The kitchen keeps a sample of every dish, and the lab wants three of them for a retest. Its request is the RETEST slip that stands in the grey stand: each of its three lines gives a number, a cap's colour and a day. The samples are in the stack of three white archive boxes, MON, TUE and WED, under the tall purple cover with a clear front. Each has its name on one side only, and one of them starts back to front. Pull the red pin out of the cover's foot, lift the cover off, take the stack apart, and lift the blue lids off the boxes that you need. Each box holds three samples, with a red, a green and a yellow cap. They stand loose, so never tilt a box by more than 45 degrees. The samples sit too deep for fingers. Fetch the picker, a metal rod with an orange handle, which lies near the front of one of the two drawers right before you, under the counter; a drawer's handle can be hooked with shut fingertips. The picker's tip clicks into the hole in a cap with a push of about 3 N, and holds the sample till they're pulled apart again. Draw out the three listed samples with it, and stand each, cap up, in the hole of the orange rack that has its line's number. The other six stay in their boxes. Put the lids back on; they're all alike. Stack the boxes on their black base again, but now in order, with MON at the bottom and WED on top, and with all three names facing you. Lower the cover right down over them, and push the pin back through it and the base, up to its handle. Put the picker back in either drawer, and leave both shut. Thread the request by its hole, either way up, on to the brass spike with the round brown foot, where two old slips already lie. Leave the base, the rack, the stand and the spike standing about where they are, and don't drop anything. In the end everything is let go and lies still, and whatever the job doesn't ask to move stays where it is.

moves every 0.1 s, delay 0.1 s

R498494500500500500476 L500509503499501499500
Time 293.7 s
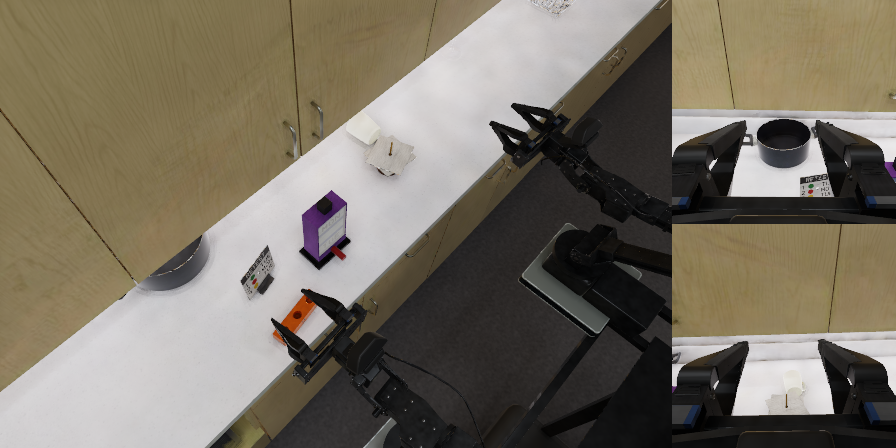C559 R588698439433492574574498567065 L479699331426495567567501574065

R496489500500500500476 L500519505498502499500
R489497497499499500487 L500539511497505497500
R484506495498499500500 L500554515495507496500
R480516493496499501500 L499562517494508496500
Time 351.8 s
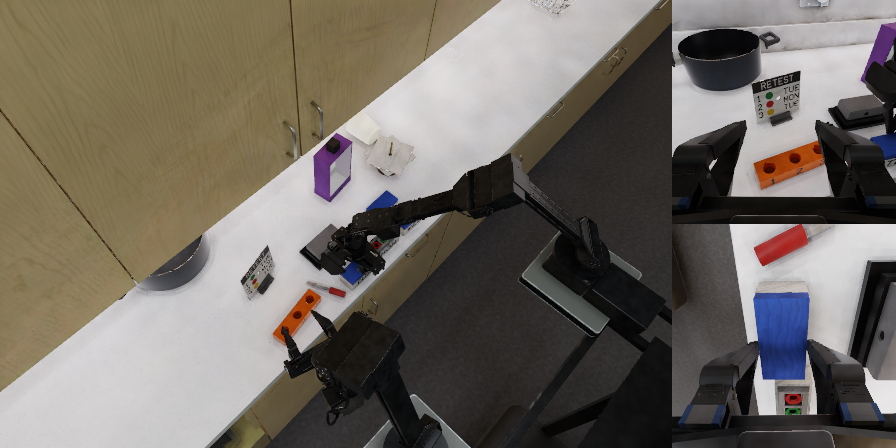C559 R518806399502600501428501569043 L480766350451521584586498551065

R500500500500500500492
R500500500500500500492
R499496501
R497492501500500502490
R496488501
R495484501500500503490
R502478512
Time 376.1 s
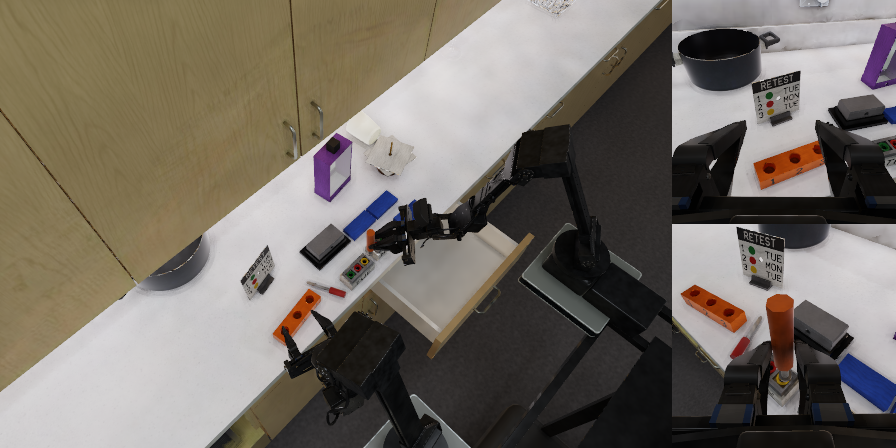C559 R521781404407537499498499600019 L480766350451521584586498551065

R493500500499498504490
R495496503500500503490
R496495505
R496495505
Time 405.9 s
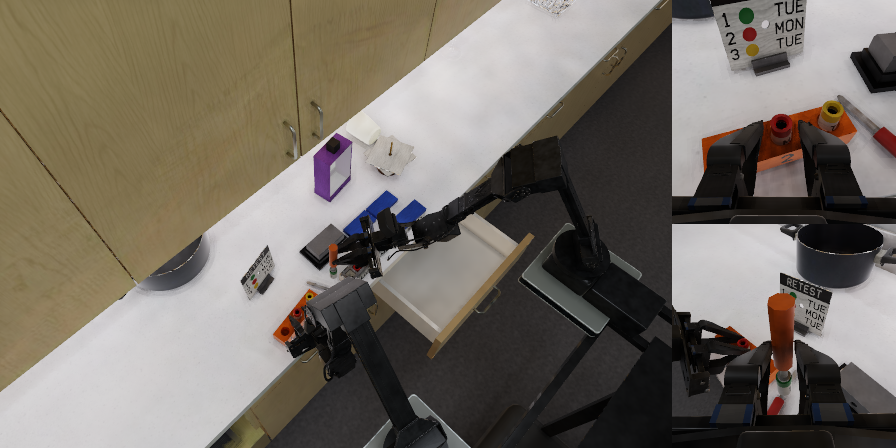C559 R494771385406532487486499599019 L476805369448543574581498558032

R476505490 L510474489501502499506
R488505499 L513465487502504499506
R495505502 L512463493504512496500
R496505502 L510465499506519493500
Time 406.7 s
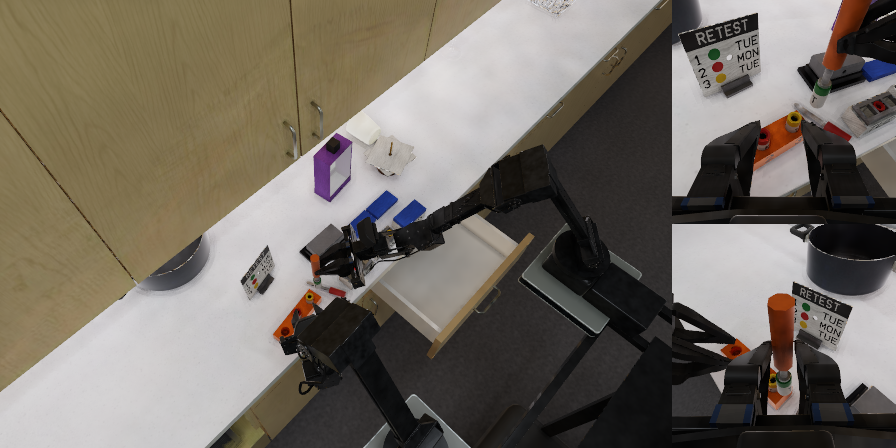C559 R488773382407533487486500599019 L483786366484541590597489522037

L510490513498532509500
L508495511497526509500
L504497508498515506500
L499496505500506504500
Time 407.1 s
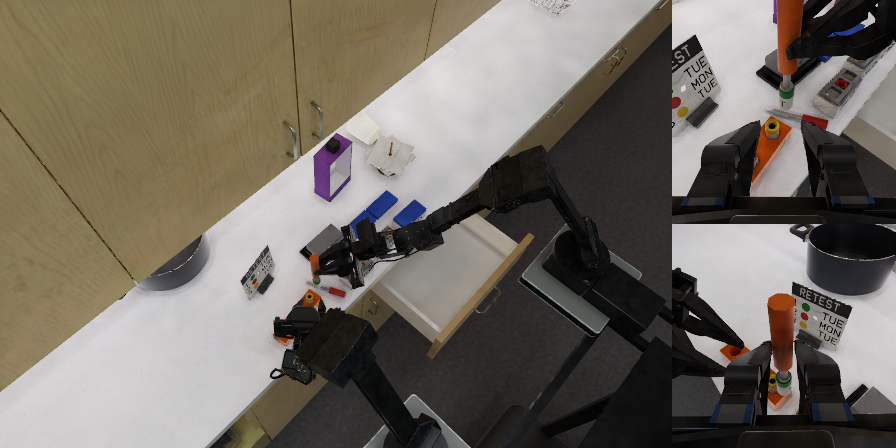C559 R488773382407533487486500599019 L488785370510544589599497490037

L497495503
L496495502
L496495503
L496495502
L496496502
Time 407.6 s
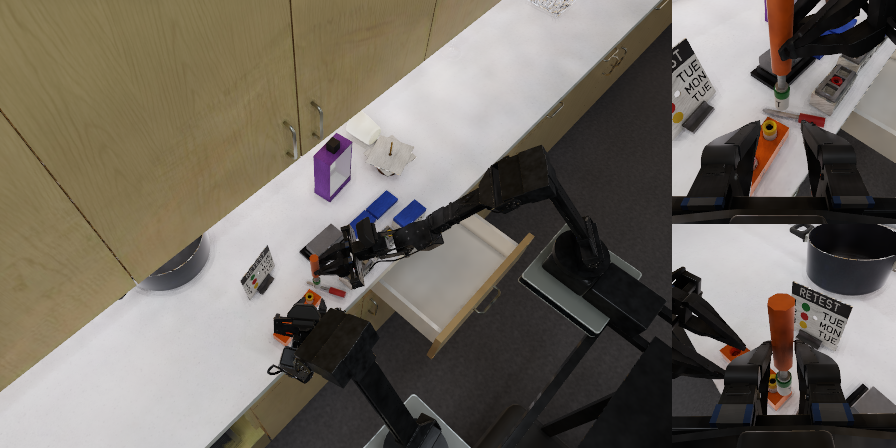C559 R488773382407534487486500599019 L488784370511544589599498489037

L497497502
L498498501
hold
hold
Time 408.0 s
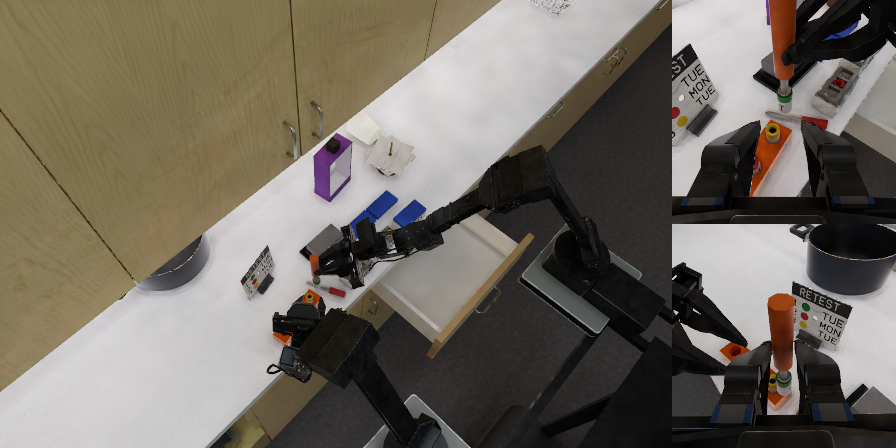C559 R488773382407534487486500599019 L487783371510543589599499489037

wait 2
L502504506
L503508513
L508514523
L513520530
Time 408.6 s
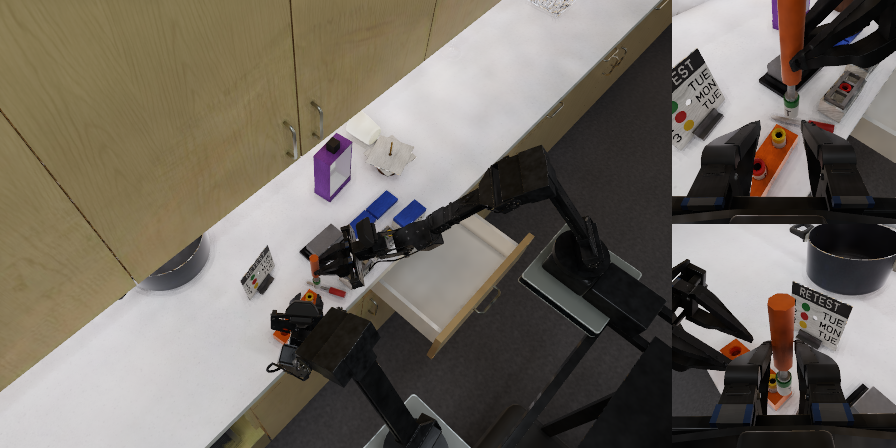C559 R488773382407534487486500599019 L486784374508542590600501491037

L513520530498502498500
L511520527
L508516521
L507514517
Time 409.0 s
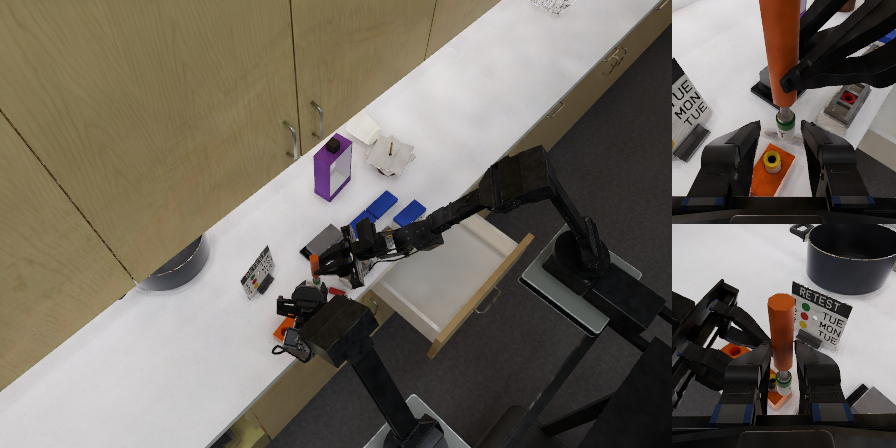C559 R488773382407534487486500599019 L488789384510543590599501489037

L507511509
L506508504
L505506502
L505506501
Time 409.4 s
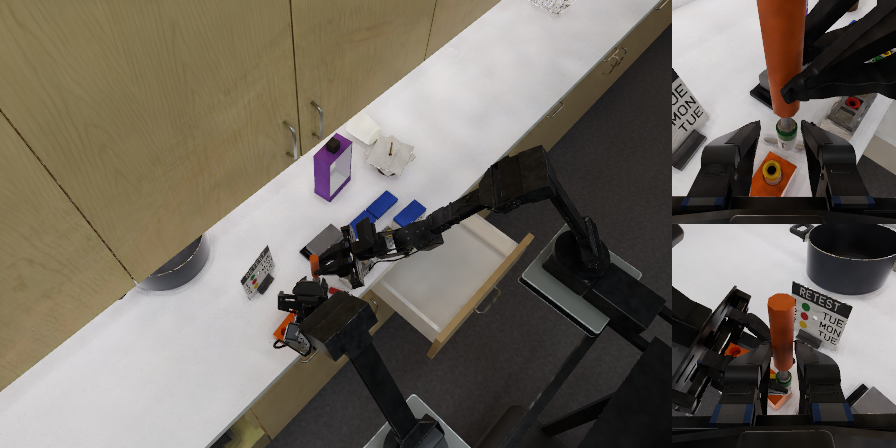C559 R488773382407534487486500599019 L488790386509543590599501489037

L506506500
L507506501
L505505500
L503503500
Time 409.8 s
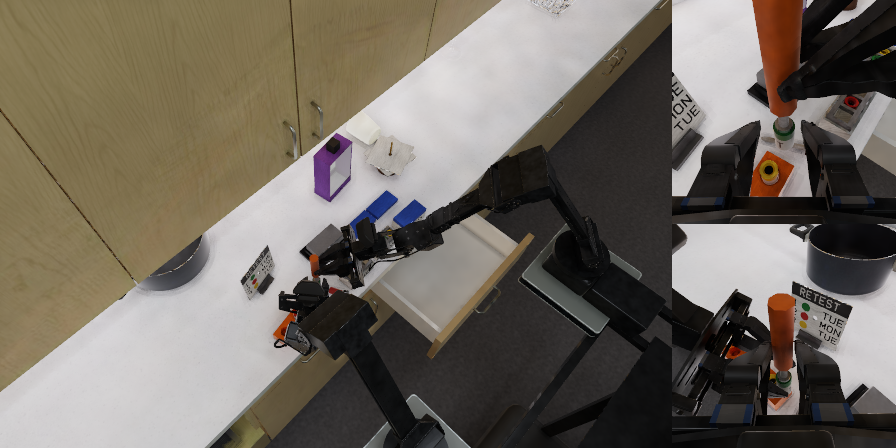C559 R488773382407534487486500599019 L489791386510543589599499489037

hold
hold
hold
L500500500500500500474
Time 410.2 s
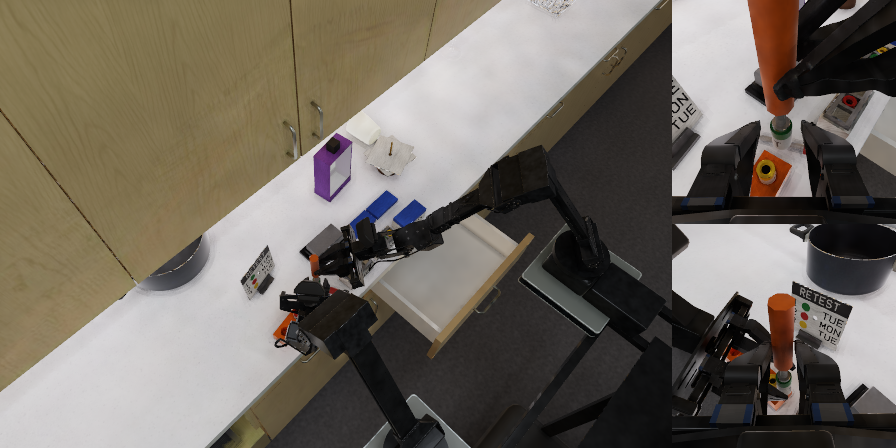C559 R488773382407534487486500599019 L490791386511544589599499489037

L500500500500500500474
L500500500500500500485
L499500500500500500492
L500500500500500500492
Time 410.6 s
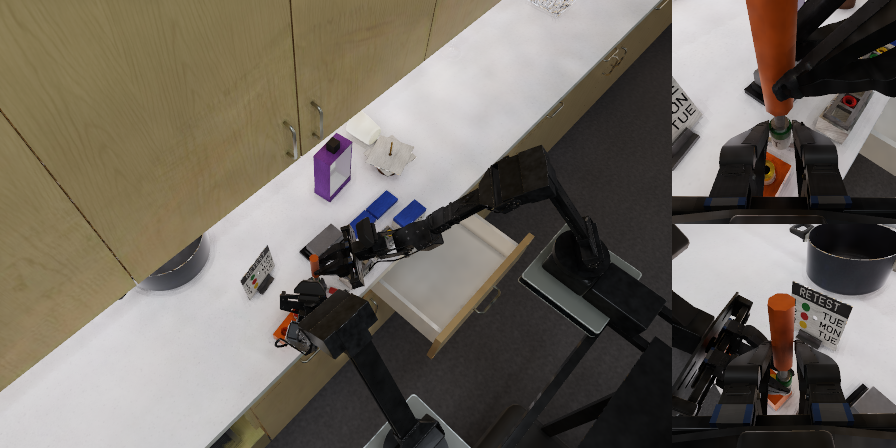C559 R488773382407534487486500599019 L490791386511544589599499489020

L500500499500500500492
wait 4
R500495500
R499489500
R503477501501500499490
R508467503502500498490
R531485511508499489490
R553513518513497480490 L498500499
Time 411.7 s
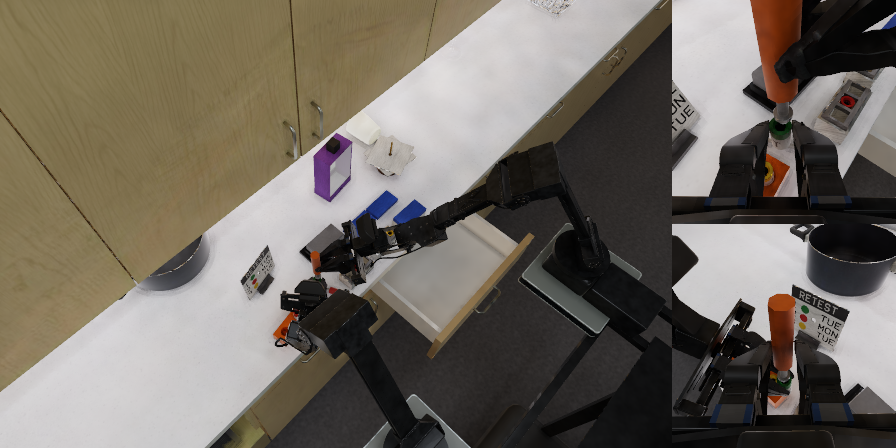C559 R491768383409540487484497599019 L490791387511543589599499488020

R566533526516497475490 L494499493500494500490
R571538528518497474490 L488497486500489500490
R572540526519496474490 L475491470500477501490
R572541524519494474490 L464483457501467501490
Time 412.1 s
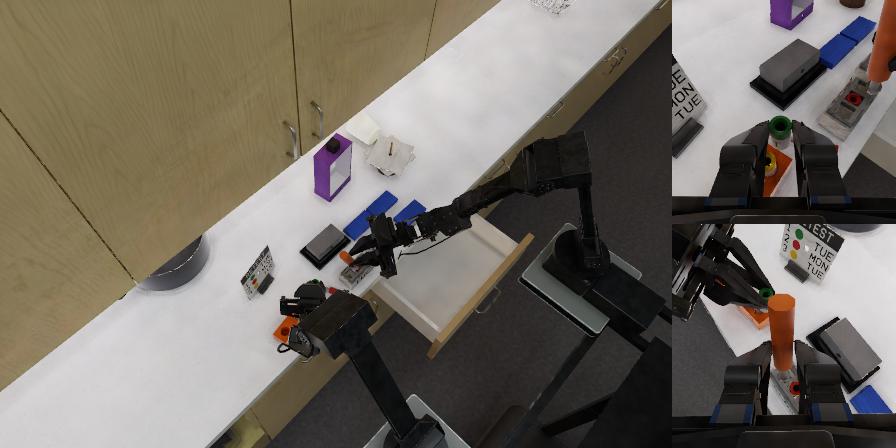C559 R515781391427568495477482596019 L487791382500544590600499501019

R572541525519493473490 L457482448501459501490
R573541526518493472490 L454484443501456501490
R574542525516492470490 L464504453501465501490
R575542525515492469490 L473522464501474501490
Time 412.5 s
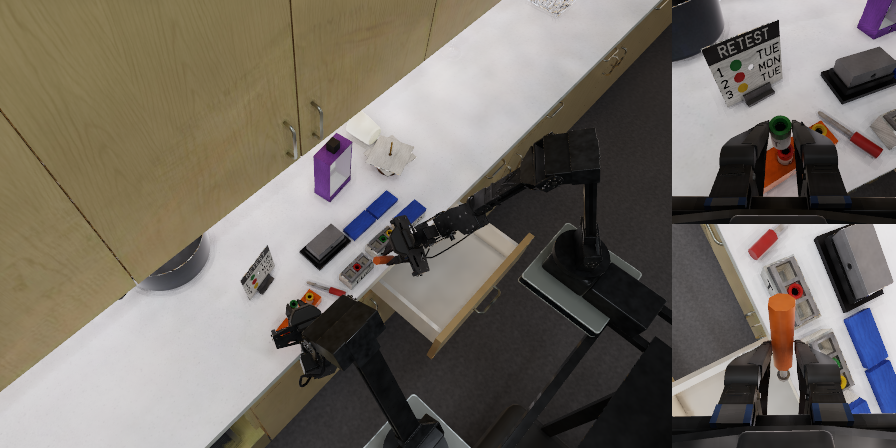C559 R539795400453588506460472587019 L472787365458543580588499547019

R576544525513491467490 L486531478500485500490
R579547525511491465490 L495529488499494500490
R581548523508491463490 L498517497
R582548523507490462490 L499507499
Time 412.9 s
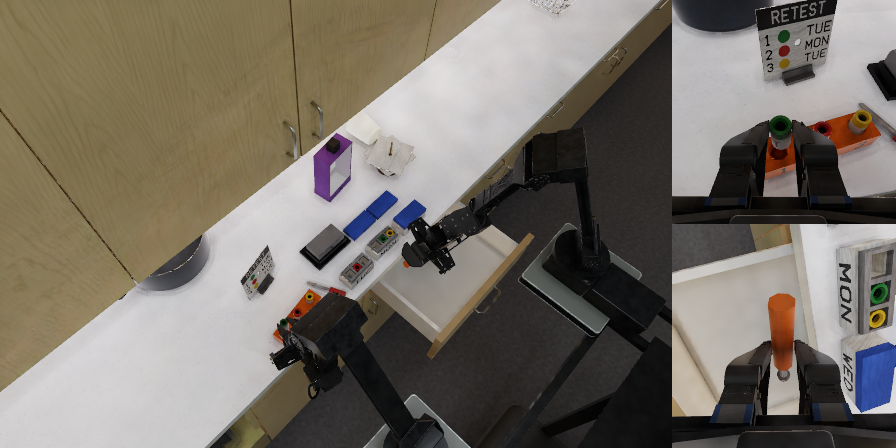C559 R564810409488598516439480577019 L469797359448543574582499558019

R572555520505491466490 L498501500
R560562517504492471490
R538571511503495482490
R522577506502497490490
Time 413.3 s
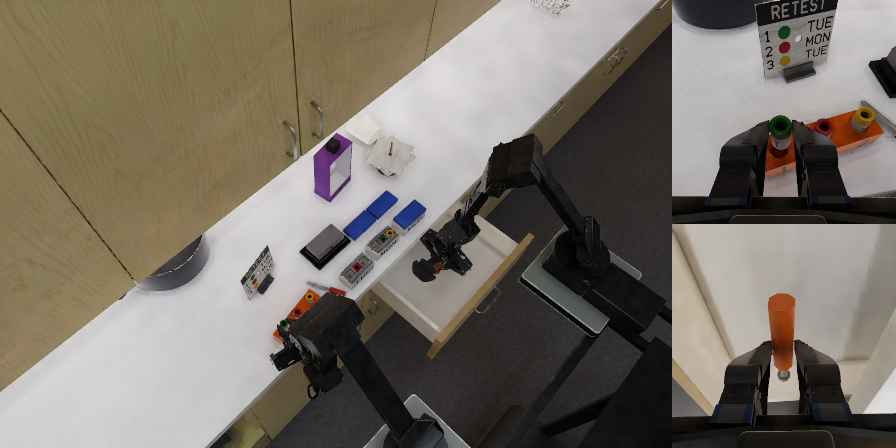C559 R584831415519596522429498571019 L468797359448543574582499558019

R512565501500497495490
R509550499499497497490
R508533499500498498490
R508523500
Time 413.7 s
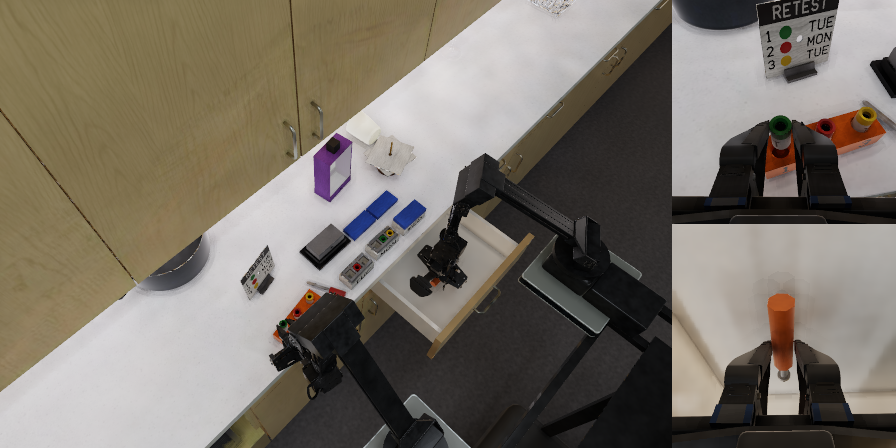C559 R585850415521595523428499570018 L468797359448543574582499558019

R509512500
R509505499
R508502499
R509501499
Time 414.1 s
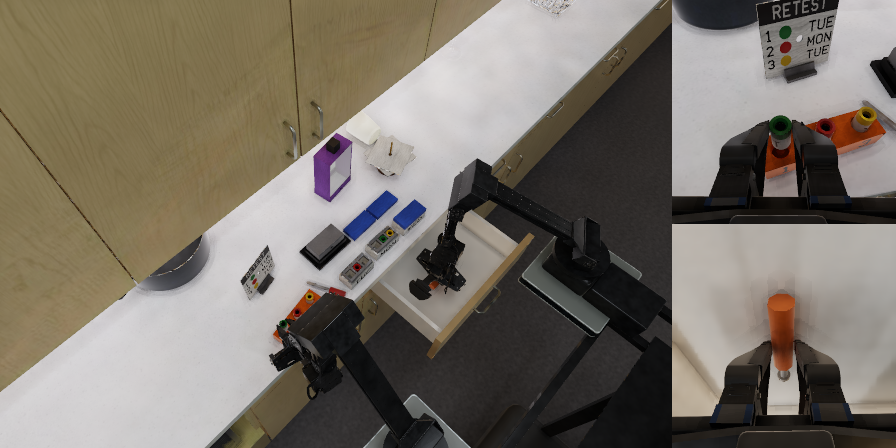C559 R585853415520595523428499569018 L468797359448543574582499558019

R509501499
R510501499
R508501499
R506500499
R505500499
